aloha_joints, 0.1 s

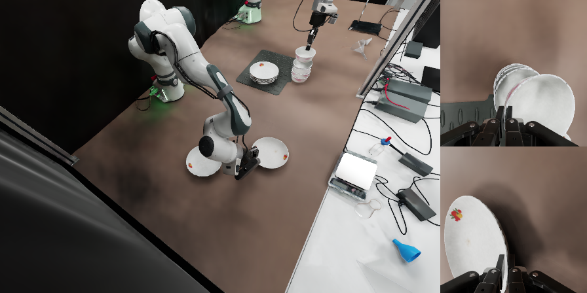R joints -26 45 2 -93 50 130 -33, 676 -699 29, 30 53 -79, -39 -69 -61, 8. L joints -34 42 -4 -75 -13 129 -33, 619 25 181, 4 -31 -95, 6 -95 31, 6. Camera 850 -1139 860, -36 42 -83, 83 55 -8
[-0.591, 0.735, -0.074, -1.308, -0.227, 2.245, -0.579, 0.07, -0.447, 0.791, 0.031, -1.629, 0.879, 2.273, -0.581, 0.09]

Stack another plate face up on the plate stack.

[-0.593, 0.745, -0.071, -1.297, -0.227, 2.248, -0.579, 0.00, -0.449, 0.789, 0.029, -1.632, 0.875, 2.266, -0.586, 0.00]
